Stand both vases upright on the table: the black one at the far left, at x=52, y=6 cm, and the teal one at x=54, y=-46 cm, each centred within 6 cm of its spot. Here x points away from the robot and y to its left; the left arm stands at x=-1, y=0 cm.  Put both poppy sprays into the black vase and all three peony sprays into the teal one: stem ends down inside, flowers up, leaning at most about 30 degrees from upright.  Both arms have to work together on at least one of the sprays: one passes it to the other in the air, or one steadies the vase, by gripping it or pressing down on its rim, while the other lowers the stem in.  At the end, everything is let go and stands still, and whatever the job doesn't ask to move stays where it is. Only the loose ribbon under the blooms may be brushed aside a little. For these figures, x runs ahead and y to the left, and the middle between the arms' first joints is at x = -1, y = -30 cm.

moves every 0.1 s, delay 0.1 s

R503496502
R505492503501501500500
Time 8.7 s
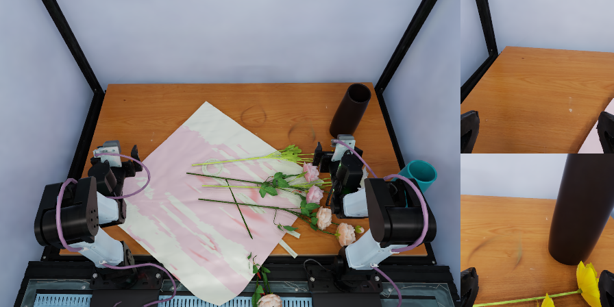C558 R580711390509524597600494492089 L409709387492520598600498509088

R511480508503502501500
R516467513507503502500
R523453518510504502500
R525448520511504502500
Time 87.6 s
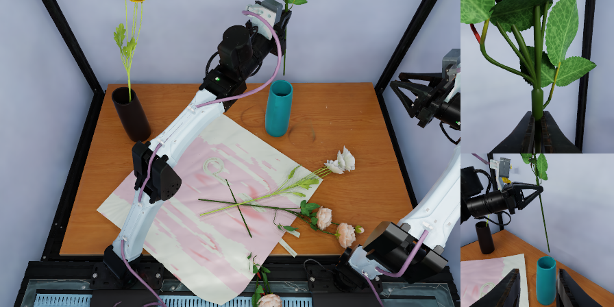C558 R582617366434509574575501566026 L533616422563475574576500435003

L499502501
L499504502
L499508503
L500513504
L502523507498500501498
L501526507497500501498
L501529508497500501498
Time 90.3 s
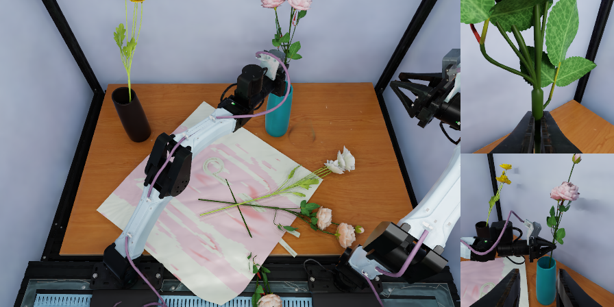C558 R582617366434509574575501566026 L541669435565502576576491436003

L499527506497500502498
L500521505498500502498
L500509502
L501498499
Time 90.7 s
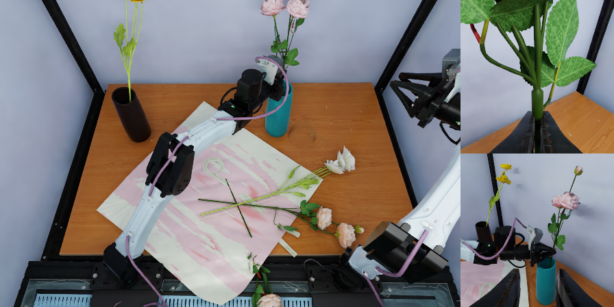C558 R582617366434509574575501566026 L540677437565506576576490436003

L501493498
L500494498
L500494498
L500494499
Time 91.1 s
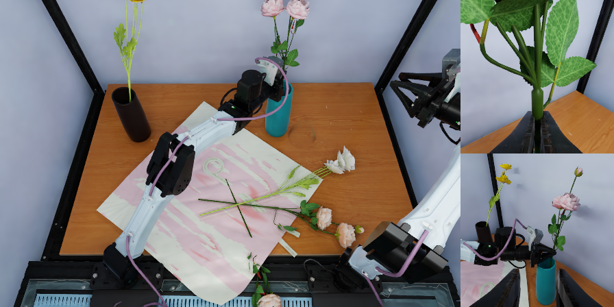C558 R582617366434509574575501566026 L540677437565506576576490436003

L500494499
L500494499
L500494499
L500494499
L500494499
L500494499500500500528
L500495499500500500528
L500495499500500500522
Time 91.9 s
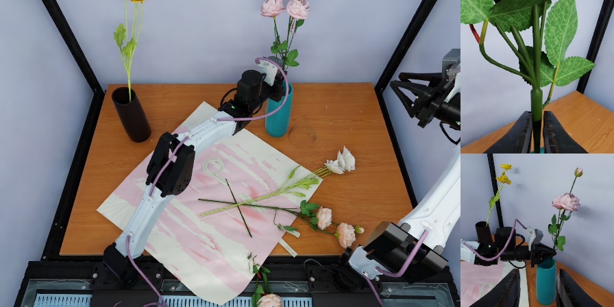C558 R582617366434509574575501566026 L540677437565506576576490436018

L500495499
L500495499
L500495499
L500495499
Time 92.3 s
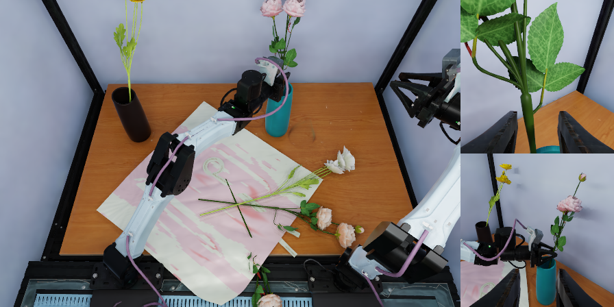C558 R582617366434509574575501566026 L540678437565506576576490436029

L499495498
L495494494
L491493489
L483494479
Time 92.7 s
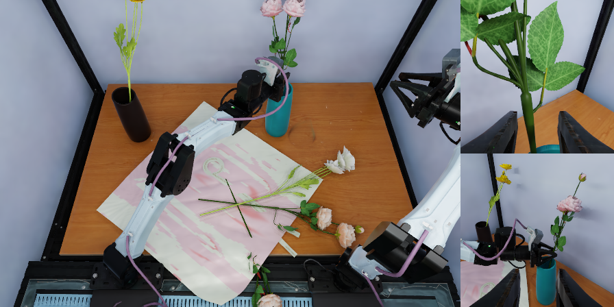C558 R582617366434509574575501566026 L540677436565507576576490436029

L477495472
L472498463501501500500
L469498457501502501500
L473503451499504505500
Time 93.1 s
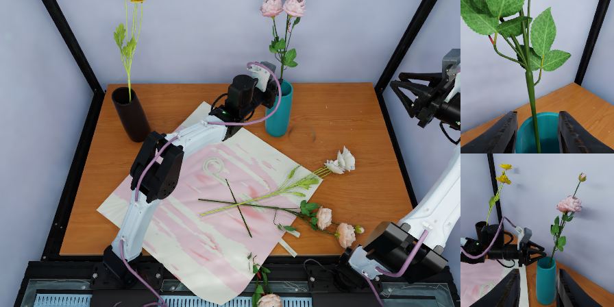C558 R582617366434509574575501566026 L532676427565511576576490436029

L478507447497506509500
L488516445494508516500
L495529443489510522500
L504545439484513529500
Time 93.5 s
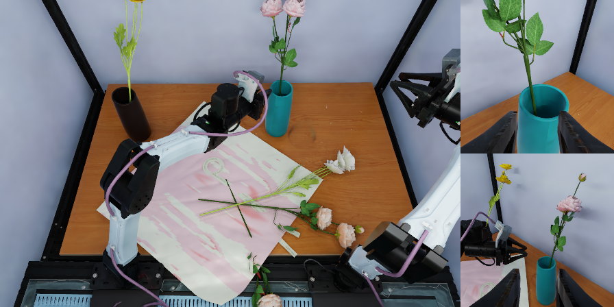C558 R582617366434509574575501566026 L523672412566516573575494434029

L507560436480514534500
L504570435478514537500
L502572435477514539500
L499565435477513539500
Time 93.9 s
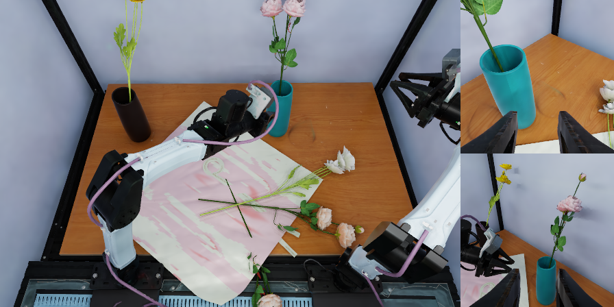C558 R582617366434509574575501566026 L526679393568543560565502424029

L497555436479513538500
L495553436480512538500
L493560436479512540500
L491569436478512542500
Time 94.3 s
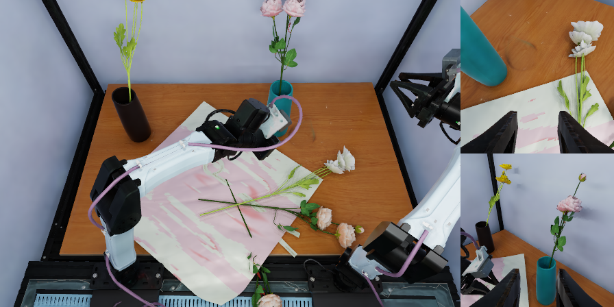C558 R582617366434509574575501566026 L530684374560568542552506415029

L489575436477512544500
L485574437477511544500
L483566438479511542500
L481557446482509537500
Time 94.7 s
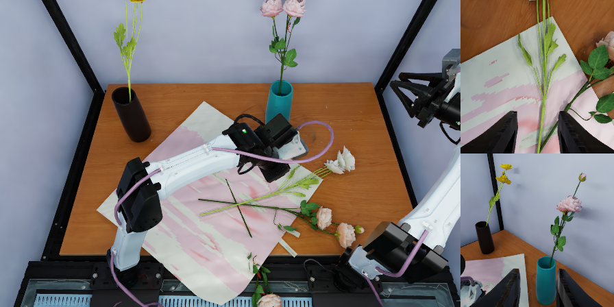C558 R582617366434509574575501566026 L533697354537591519537504407029

L479550453484508534500
L478543466487505528500
L480537475490504524500
L481532484492502519500
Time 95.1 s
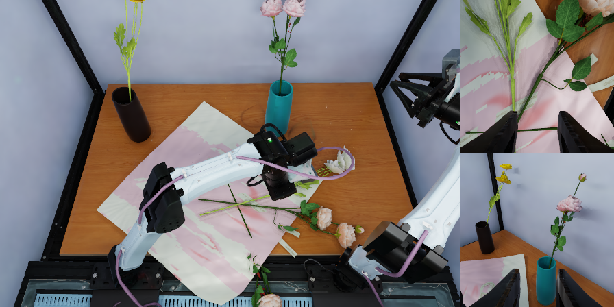C558 R582617366434509574575501566026 L532703343520598508529502404029

L484527490494501515500
L487526493496501512500
L489525495496500511500
L491525495496500510500
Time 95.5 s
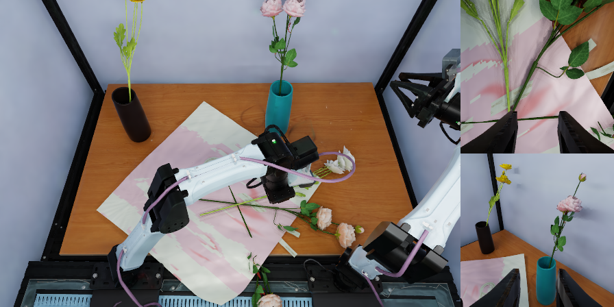C558 R582617366434509574575501566026 L530704341514599505528501404029

L491525495497500510500
L492523496497501509500
L494516497498500506500
L495508498499500504500
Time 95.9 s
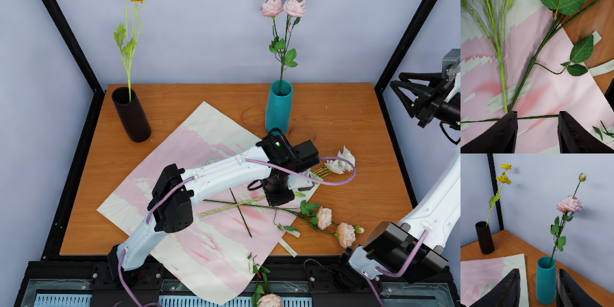C558 R582617366434509574575501566026 L529709341509600503528500404029

L497502499
L498501500
hold
hold
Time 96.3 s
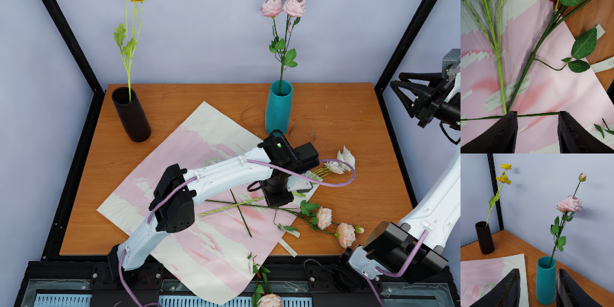C558 R582617366434509574575501566026 L528710340506600502528501404029

hold
L499503504
L498506508
L496513519
L494519528
L493529537
L493536542
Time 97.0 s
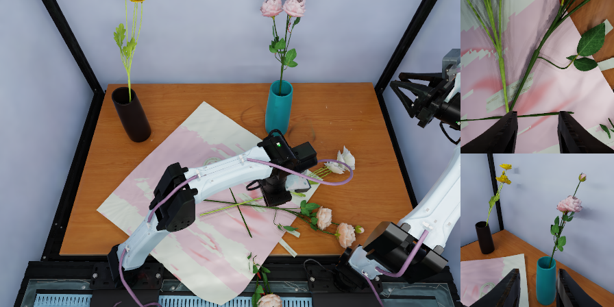C558 R582617366434509574575501566026 L526713343504600502528500404029

L498541534
L503542524501502497500
L508540515501502496500
L511537510502502495500
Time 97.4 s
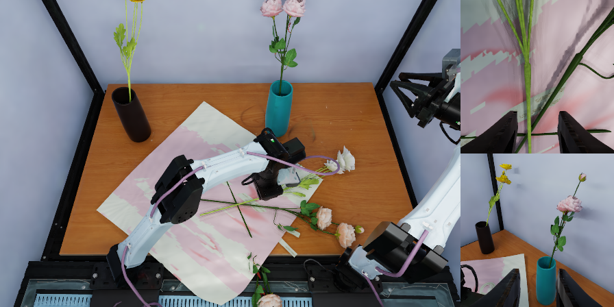C558 R582617366434509574575501566026 L523725351501600500529500404029

L511531510502501495500
L510526509502501495500
L509518509502501495500
L507513508501501496500
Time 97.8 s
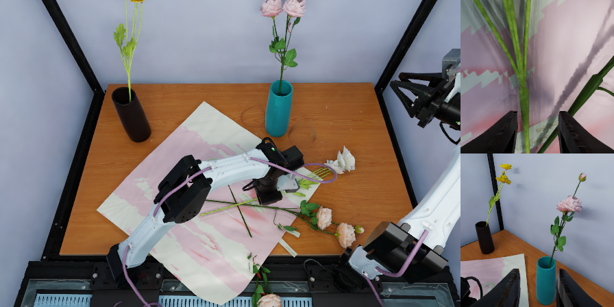C558 R582617366434509574575501566026 L524735352502600501528500404029

L506507507501500497500
L504504506
L503502506
L503501506
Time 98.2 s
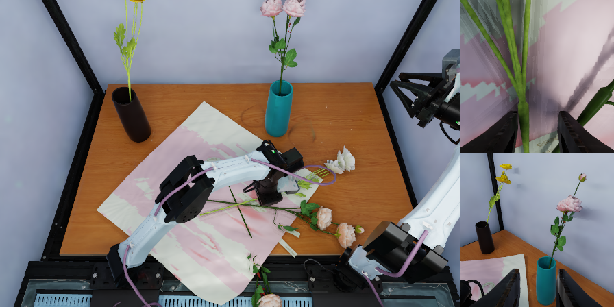C558 R582617366434509574575501566026 L525737352503600501527501404029

L503501506
L503501506
L502501505
L501501504
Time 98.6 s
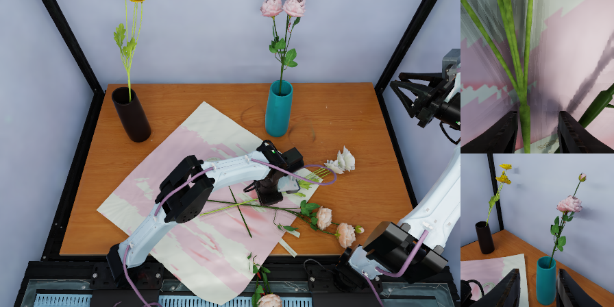C558 R582617366434509574575501566026 L526737353504600502527501404029

L501501502
L500501500
hold
hold
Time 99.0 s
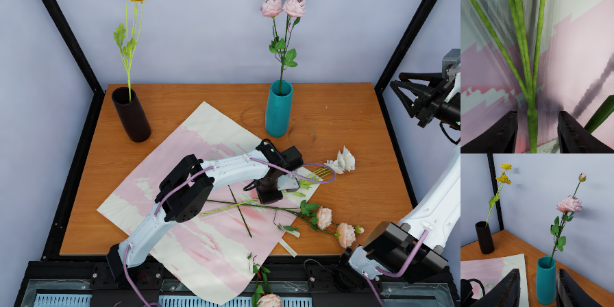C558 R582617366434509574575501566026 L526738354505600503528501404029

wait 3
L500500499499500500470
L499500499500500500470
L499500499500500500485
hold
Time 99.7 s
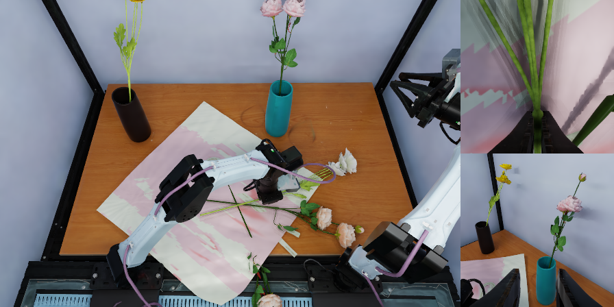C558 R582617366434509574575501566026 L526738354506600502527500404004

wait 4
L499497500
L500496500
L500490500
L500484500
L498472501
L497460501
L491444504501499498498
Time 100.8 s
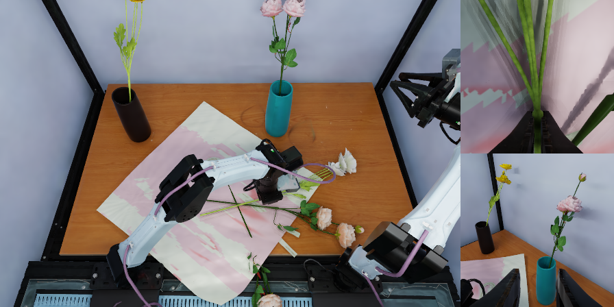C558 R582617366434509574575501566026 L525737354505600501527500404003

L488431508503498496498
L480418513504497494498
L476406517506497491498
L468403519507496490498
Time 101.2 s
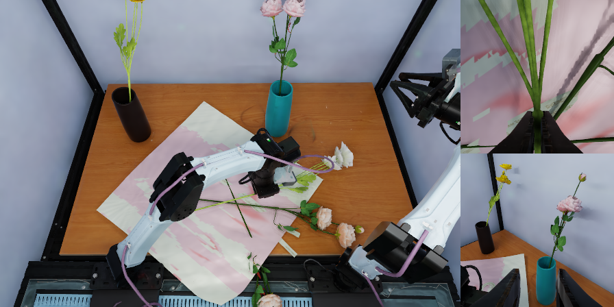C558 R582617366434509574575501566026 L520722356504600501531500405003

L460405519507495490498
L454411519508494488498
L451417519508492487498
L449423518509490484498
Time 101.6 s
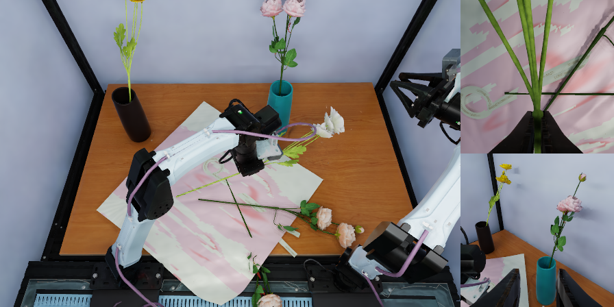C558 R582617366434509574575501566026 L508700362511599507538502407004

L448429517509489483498
L449438516511487481498
L452442518513486479498
L456446519516486478498
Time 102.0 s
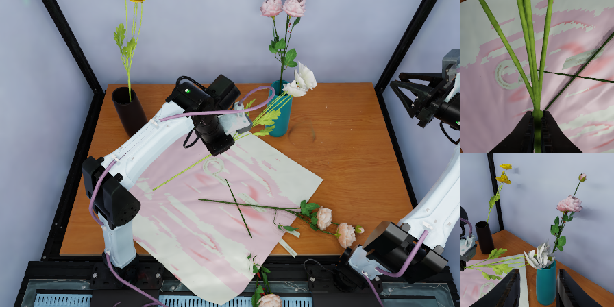C558 R582617366434509574575501566026 L490681368523596518552503415004

L461444523520486477498
L464444526524486478498
L465444528526486480498
L466444528528486482498
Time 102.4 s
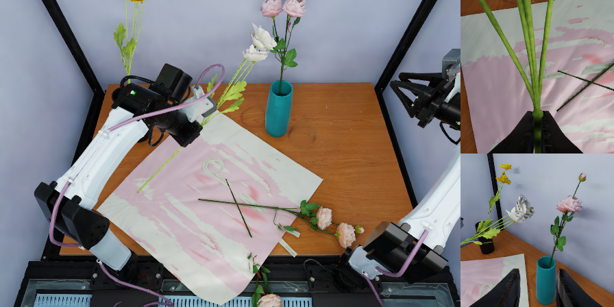C558 R582617366434509574575501566026 L473669372533587535567505426004

L466444529530486483498
L466444529531486484498
L465442530532486485498
L464438531533485485498
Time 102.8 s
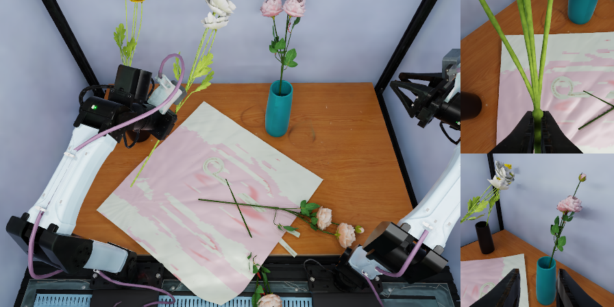C558 R582617366434509574575501566026 L457658378534571561580512441004

L463437531534485486498
L462436529534485486498
L461434528535486486498
L461432527535486487498
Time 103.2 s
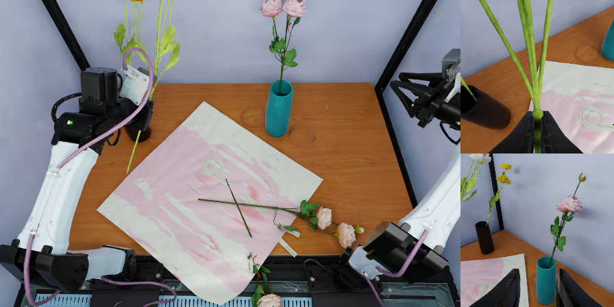C558 R582617366434509574575501566026 L445650384529555579589515457004

L460430526536486487498
L460428525536486488498
L459427523537485488498
L460428522537486489498
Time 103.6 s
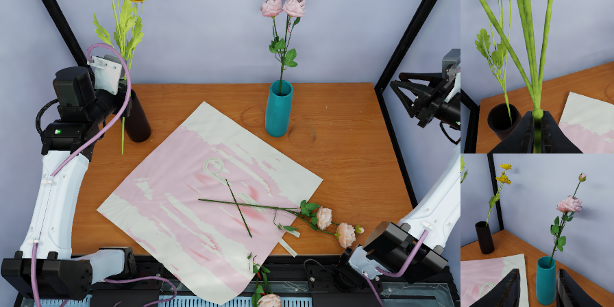C558 R582617366434509574575501566026 L431639392518533593596514477004

L461430521536486490498
L464435524534487491498
L467442528532487491498
L471454534529488492498
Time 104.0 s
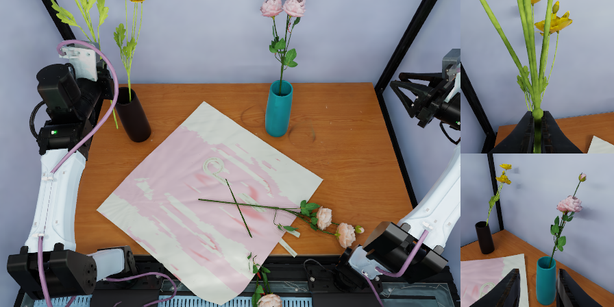C558 R582617366434509574575501566026 L420628399507508599599509492004

L474463535526488493498
L480468534523489495498
L484470530521490496498
L488470524520492497498
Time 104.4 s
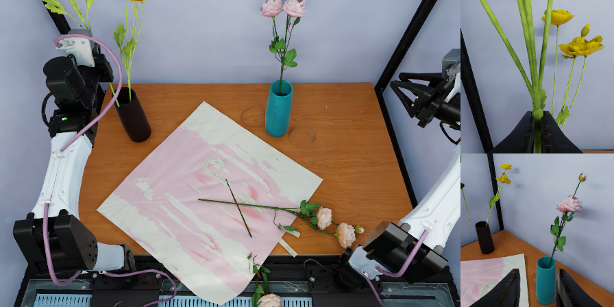C558 R582617366434509574575501566026 L414627412498495600600504502004

L492467519519494497498
L495463511518496498498
L498460506517497498498
L500457499516498499498
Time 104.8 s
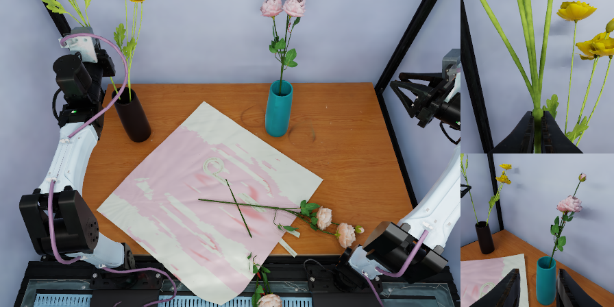C558 R582617366434509574575501566026 L410631420492492599600502508004

L501456496515498499498
L502459495514498500498
L502461495513499500498
L502462495513499500498
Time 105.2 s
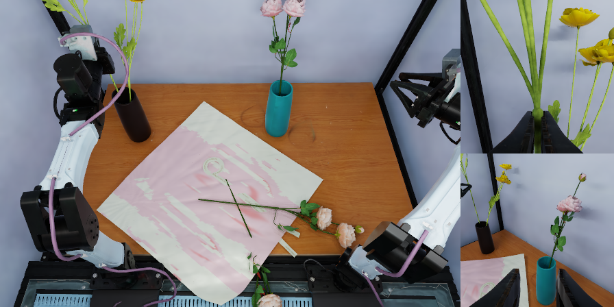C558 R582617366434509574575501566026 L410630421491489599600501509004

L502463495512499500498
L502467495511499500498
L502477496508500499498
L500491499504500499498
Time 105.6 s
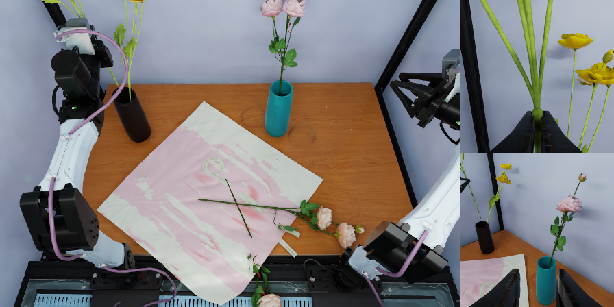C558 R582617366434509574575501566026 L411620420491479597600501510004

hold
L499503501
L500504501
L500504501
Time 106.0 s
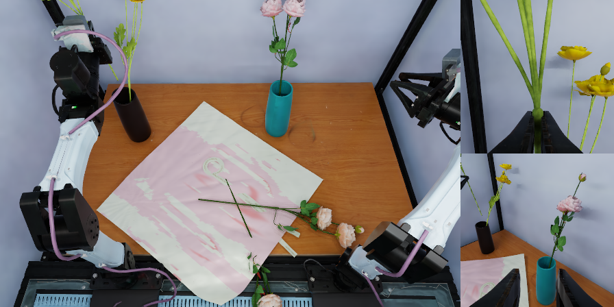C558 R582617366434509574575501566026 L411619419490477597600500510004

L500504501
L500504501
L500504501
L500504501
L500504501
L500504501
L500506501
L500507500
L501513498497500500498
L502519497496500500498
L503531496495500500498
L504537495496500500498
L505540493498500501498
L505536491
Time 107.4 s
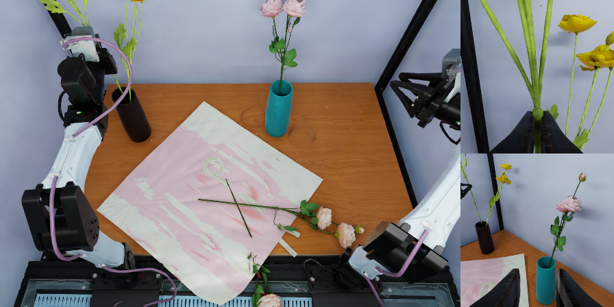C558 R582617366434509574575501566026 L411634421490488599600500510004

L504535491505499503498
L504536492507499504498
L504539495508500504498
L504545499507500505498
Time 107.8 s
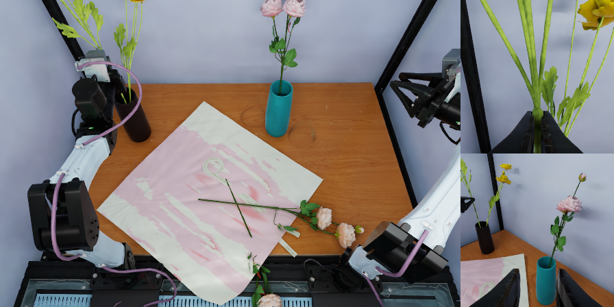C558 R582617366434509574575501566026 L412648420490489599600500510004

L503551502506500505498
L504550502505500506498
L504540500507500505498
L503530498508500505498
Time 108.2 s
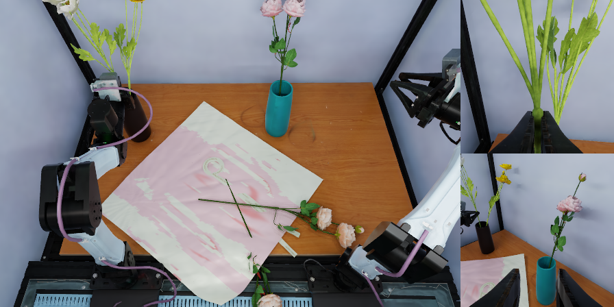C558 R582617366434509574575501566026 L413669422491492599600502509004

L502517497509500504498
L501509496508500504498
L501501495507500504498
L501498494506499503498
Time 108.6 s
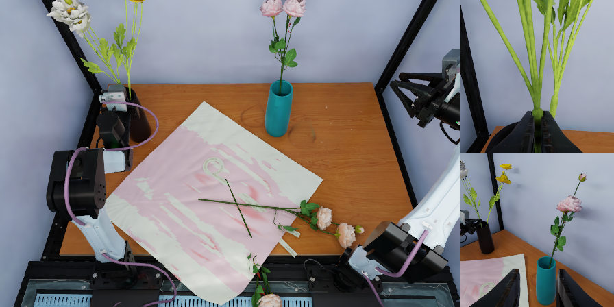C558 R582617366434509574575501566026 L413679423491489599599504509004

L501498494505499503498
L501499494504499503498
L501500494502500503498
L501500494
